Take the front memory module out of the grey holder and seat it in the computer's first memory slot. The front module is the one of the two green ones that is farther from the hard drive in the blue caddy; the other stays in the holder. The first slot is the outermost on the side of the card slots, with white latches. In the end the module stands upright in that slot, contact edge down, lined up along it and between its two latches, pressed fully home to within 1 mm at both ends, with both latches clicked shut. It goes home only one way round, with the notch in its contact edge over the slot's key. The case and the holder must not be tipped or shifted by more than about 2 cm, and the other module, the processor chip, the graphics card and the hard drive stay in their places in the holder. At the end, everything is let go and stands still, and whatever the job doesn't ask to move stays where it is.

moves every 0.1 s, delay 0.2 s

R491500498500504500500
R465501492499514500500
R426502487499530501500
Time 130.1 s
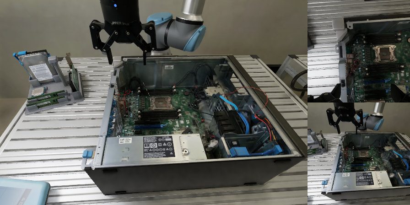C546 R484559340500600505600500498087

R381504485498547501500
R394504489498542501500
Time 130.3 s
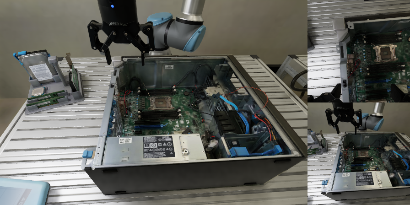C546 R482559340500600505600500494087

R363508498498552501500
R395507502499539501500
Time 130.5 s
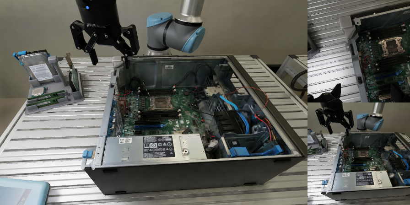C546 R470560337500600504597501478087

R367511515498549501500
R397509514499538501500
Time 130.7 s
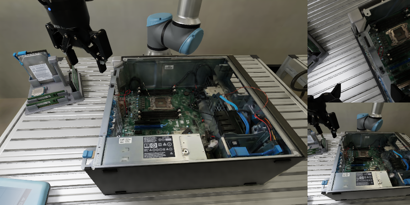C546 R455560336501600503591501459087

R372514529498547501500
R402511525499536501500
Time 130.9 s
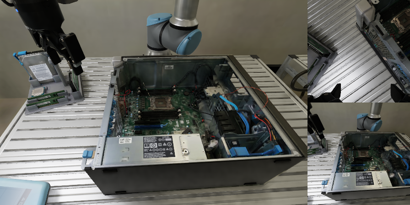C546 R441562337501600503582501443087

R386515539499542501500
R387517546499542501500
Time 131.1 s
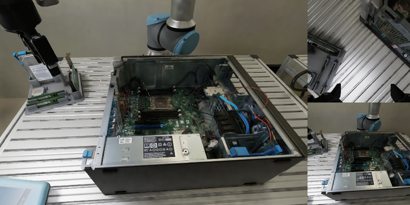C546 R427563339501600502571501429087

R401515545499537501500
R428512535499527501500
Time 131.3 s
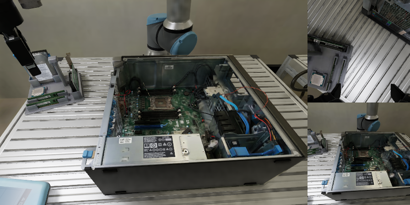C546 R414565343501600501558501418087

R455507523499517501500
R476504513499509501500
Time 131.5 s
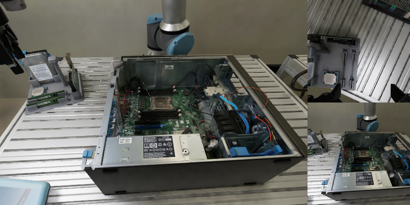C546 R401567348501600501544501410087

R488502506500504500500
R494500503
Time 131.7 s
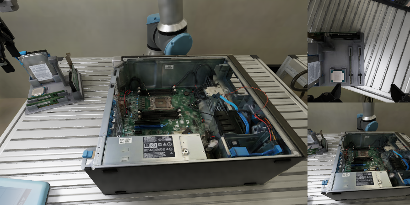C546 R395568352500600501536500407087

R496500501
hold
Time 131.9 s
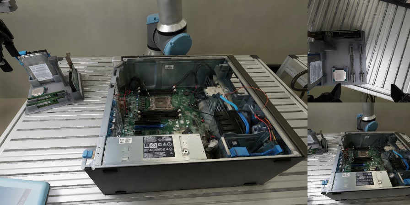C546 R393568353500600500534500406087

hold
hold
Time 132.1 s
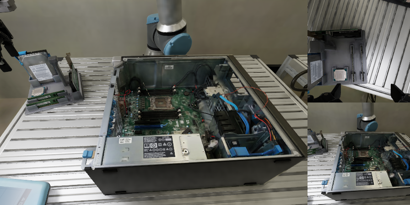C546 R393568353500600500533500406087

hold
hold
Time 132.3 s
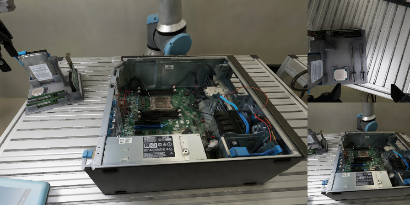C546 R392568353500600501533500406087

hold
R501510500
R502537500499498500500
R505570501499496500500
R511597504500494500500
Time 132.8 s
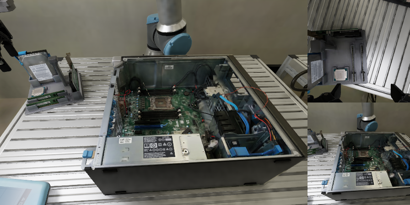C546 R392569353500600501533500406087

R517607506500494500500
R518594507500495500500
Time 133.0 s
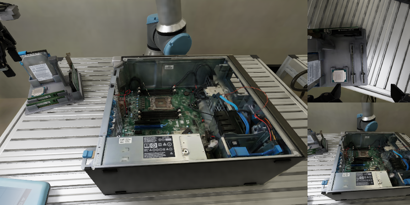C546 R393578353500600500535500406087

R515567506500496500500
R511541504
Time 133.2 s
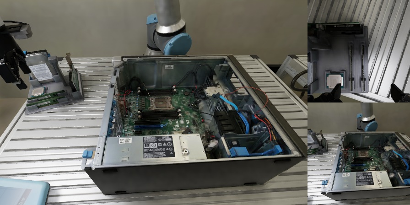C546 R394588353500600500537500407087

R507522502
R504511501
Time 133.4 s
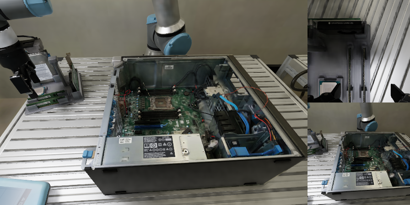C546 R396598354500600500539500408087

R503505500
R502503500
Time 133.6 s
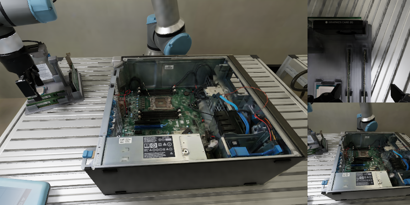C546 R397601355500600500539500408087

hold
hold
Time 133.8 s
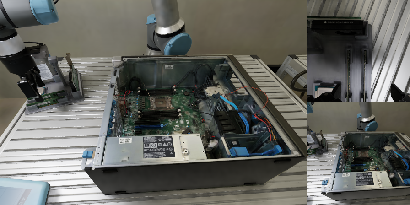C546 R397602355500600500540500408087

hold
R499498500
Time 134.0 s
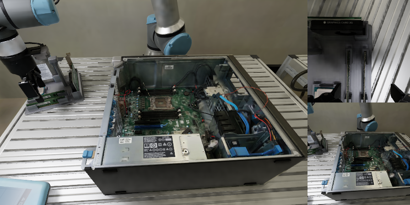C546 R397602355500600500540500408087

R499498500
R499498500
R499498500
R499498500
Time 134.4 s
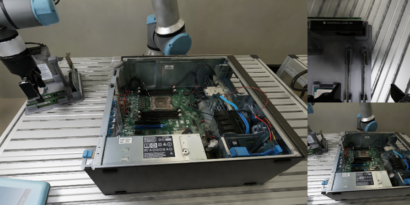C546 R398602355501600500540500408087

hold
hold
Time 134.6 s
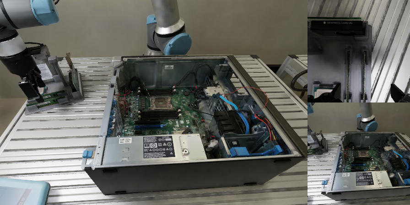C546 R397602355501600500540500408087

hold
hold
hold
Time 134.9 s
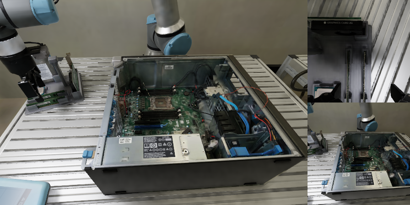C546 R397602355500600500540500408087

hold
R500503500500500500460
R500505500500500500460
R500507500500500500460
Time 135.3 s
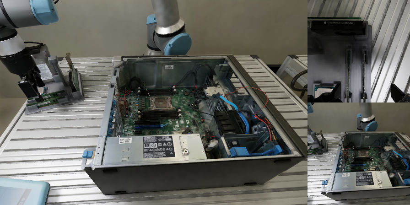C546 R397602355500600500540500408087

R501510500
R501512500500500500460
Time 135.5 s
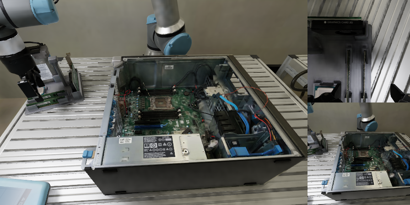C546 R397602355500600500540500408079

R501513500500500500468
R501512500500500500477
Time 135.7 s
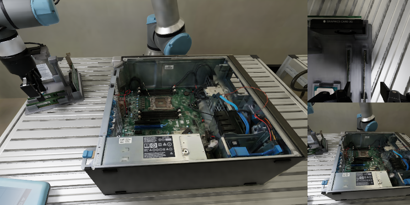C546 R397603355500600500540500408047

R501512500500500500477
R501511500500500500492
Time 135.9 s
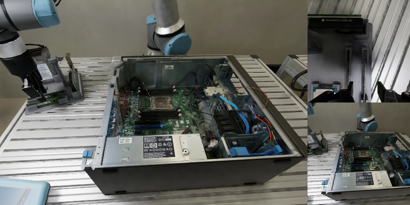C546 R397604355500600500540500408040

R501510500
R501510500
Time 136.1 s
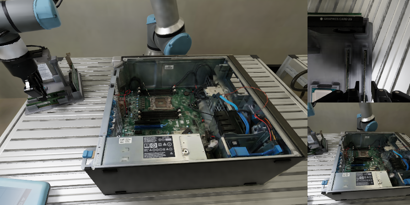C546 R397605355500600500540500408025

R501508500
R501508500
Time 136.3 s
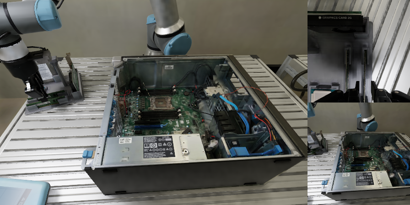C546 R397606355499600500540500408024

R501507500
R501507501
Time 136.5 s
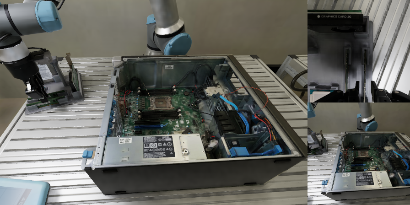C546 R397607355499600500540500408024

R502507501
R502507501
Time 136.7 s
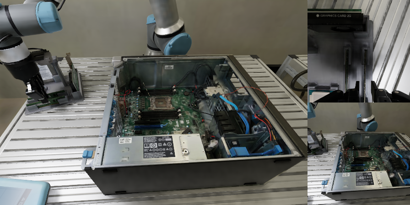C546 R397607355499600500540500408024

R501507500
R501507500
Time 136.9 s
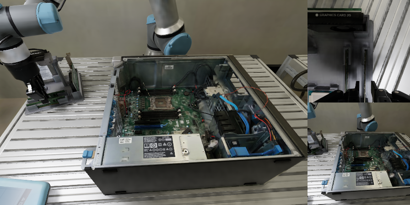C546 R397608355499600500540500408024

R501506500
R501506500
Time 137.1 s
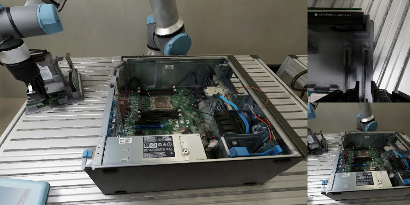C546 R397608355499600500540500408024

R501506500
R501506500
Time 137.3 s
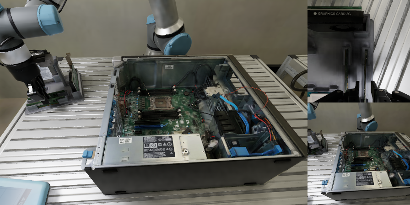C546 R397609355499600500540500408024

R501506500500500499488
R502506500500500499488
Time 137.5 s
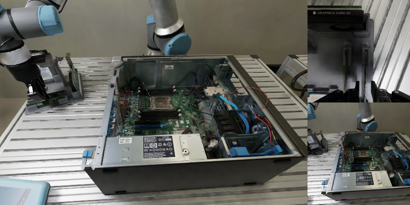C546 R397609355499600500540500408024

R502505500500500499475
R501505501500500499476
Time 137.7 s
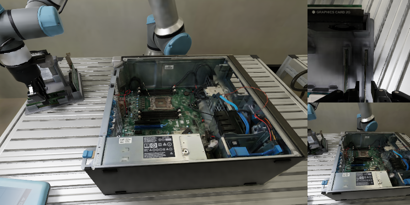C546 R397610355499600500540500408024

R501504501501500500486
R501503501501500500488
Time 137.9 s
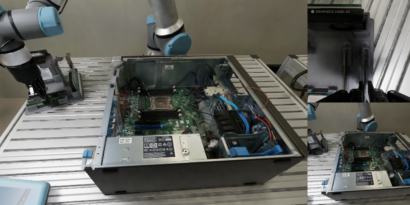C546 R397610355500600500540500408012

R501503500
R501503500
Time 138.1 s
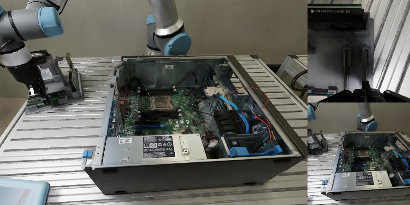C546 R397610355500600500539500408003

R502503500
R502503500
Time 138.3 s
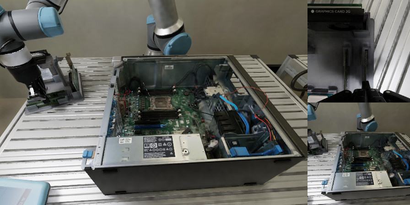C546 R397610355499600500539500408003

R502503500
R502502500
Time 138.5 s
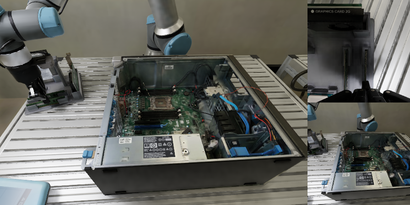C546 R397610355499600500539501408003

R502502500
R502502500
R502502500
R502503500
R502503500
R502501500
R502500500
R502498500
R502496500
R502493500
R501491500
R500489499
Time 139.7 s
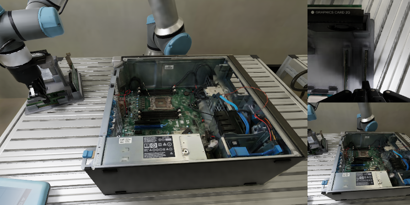C546 R397610355500600501539501408002

R500488499
R500487499
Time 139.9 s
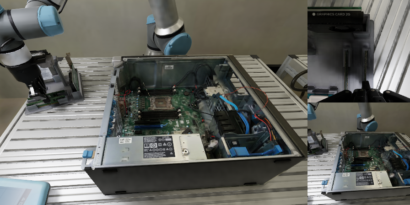C546 R397609355500600501539501408002

R500486499
R500484499
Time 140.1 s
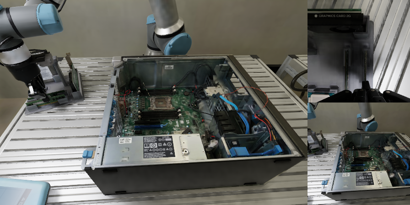C546 R397608355500600501539501408002

R500483499
R500487499
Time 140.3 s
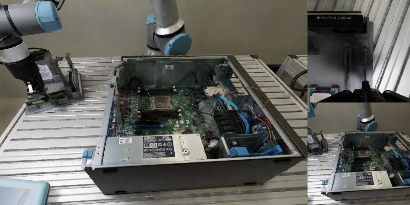C546 R397607355500600501539501408002

R500490499
R500494499
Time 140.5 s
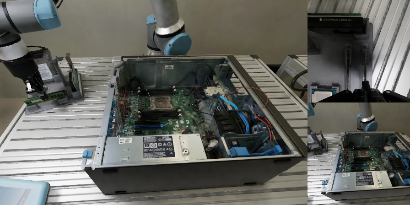C546 R397605355500600501539501408002

R500496499
R500498499
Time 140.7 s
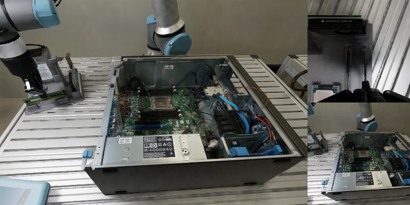C546 R397604355500600501539501408002

hold
hold
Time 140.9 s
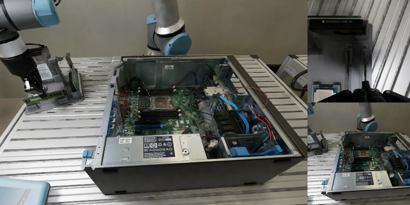C546 R397603355500600501539501408002

R499491498
R497469493
R497438487
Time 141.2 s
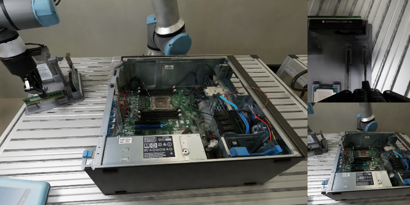C546 R397603355500600501539501408002

R500407482
R506386481
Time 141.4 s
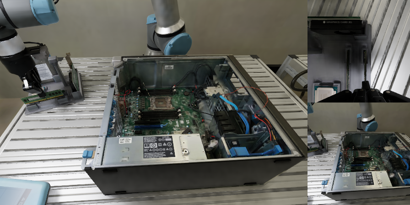C546 R397600354500600501540501408002

R512382483
R514400488
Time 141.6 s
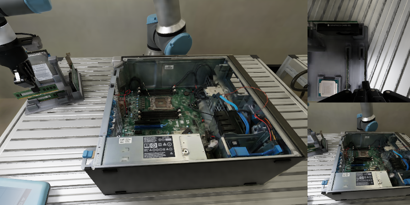C546 R397590352500600501540501408002

R512430493
R508457496
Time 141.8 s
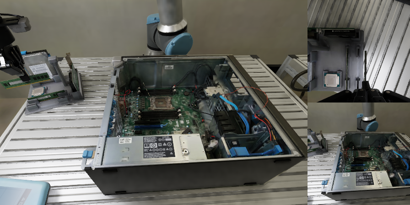C546 R397576350500600501540501408002

R504478498
R502490499
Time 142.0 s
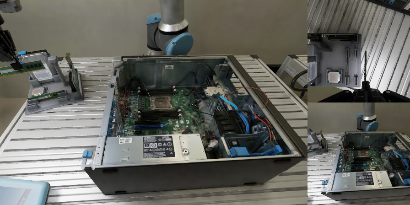C546 R399566349500600501540501408002

R501496500
hold
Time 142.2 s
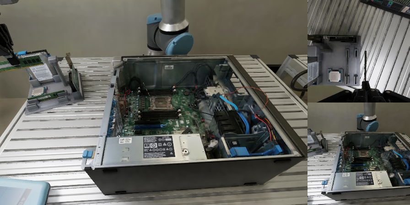C546 R400562348500600501540501408002

hold
hold
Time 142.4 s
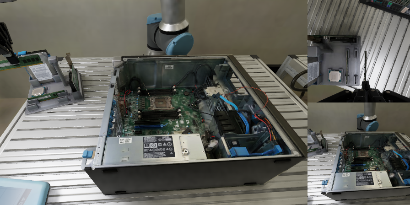C546 R400562348500600501540501408002

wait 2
R503500498
R514500491500501500497
R531498481500503500497
R552497471500504500497
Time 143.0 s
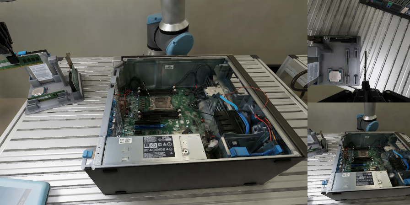C546 R400562348500600501539501408002

R574496462500506500497
R595496457499508500497
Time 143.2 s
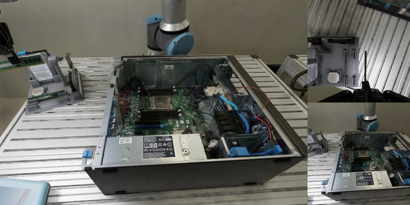C546 R403561346500600501539501408002

R614496455499510500497
R629497458499511500497
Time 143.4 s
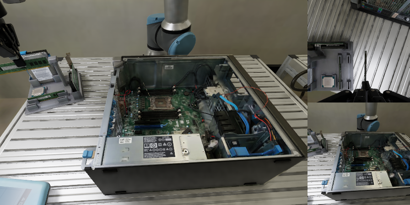C546 R411561342500600501536501407002

R602498470500509500497
R609499476500509500497
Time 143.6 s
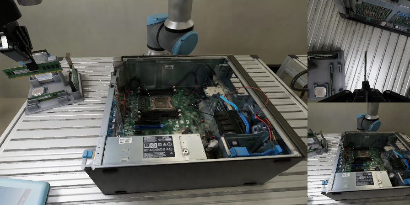C546 R424560336500600500533500406002

R616500483500510500497
R628501489500511500497
